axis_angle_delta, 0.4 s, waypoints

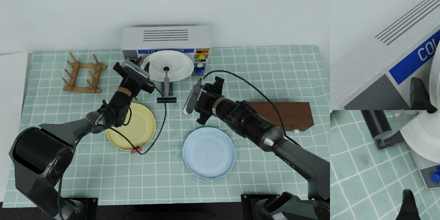R 340 -97 166, 64 34 -69, 76 -39 52, 39. L 456 81 171, 92 -35 -18, -39 -79 -47, 26. Camera 3 -5 858, 38 2 -92, 0 -100 -2

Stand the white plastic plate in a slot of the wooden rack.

right position: -3.4 0.9 1.9; rotation: -0.81 -0.06 0.58 19.9; gripper: 4.0
left position: 0.0 0.0 0.0; rotation: 0.36 0.78 -0.51 0.1; gripper: 2.6
